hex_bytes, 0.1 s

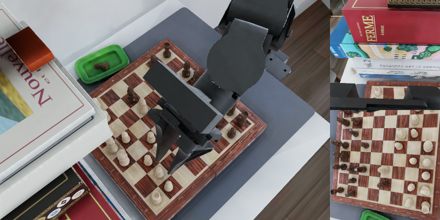R 2 458 144, -62 53 -58, -67 3 74, 24. Camera 573, 0 89 45, 100 1 0

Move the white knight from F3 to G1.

7BB83E7DE8077EC7FCAD4
